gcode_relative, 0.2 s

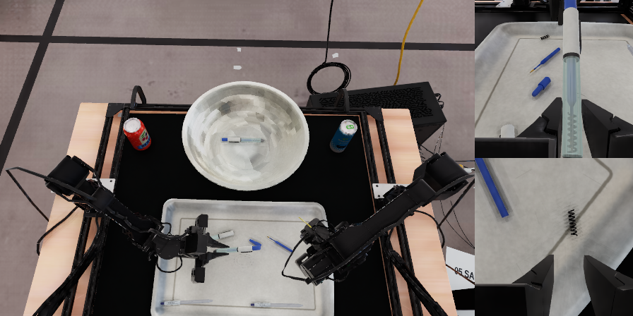R -132 -217 47, 20 9 -98, 62 -79 5, 22. L -148 50 73, 0 -94 -34, -100 0 -1, 13. Camera -307 12 1024, 43 1 -90, 2 -100 0

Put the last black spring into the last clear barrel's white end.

T1 G91 G1 X1.0 Y-1.8 Z-0.8 A0.3 B0.2 C-0.5 S22.7
T2 G91 G1 X0.0 Y0.0 Z0.0 A0.0 B0.0 C0.0 S0.0
